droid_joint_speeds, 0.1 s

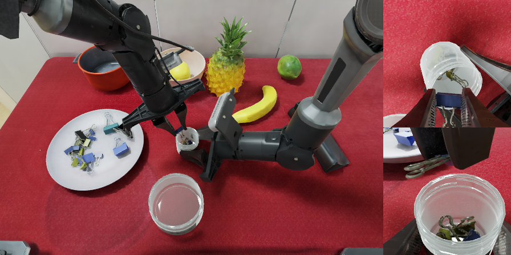R joints 29 131 -34 -41 -64 -3, 266 -8 26, 30 85 -44, 94 -34 -1, 51. L joints -37 113 -69 -23 42 -46, 272 17 86, -2 -30 -95, 40 -88 27, 18. Camera -2 -22 458, 59 2 -81, 2 -100 -1

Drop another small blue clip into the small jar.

[0.00, 0.00, 0.00, 0.00, 0.00, 0.00, 0.53, -0.02, 0.06, -0.04, -0.08, -0.04, 0.06, 0.88]
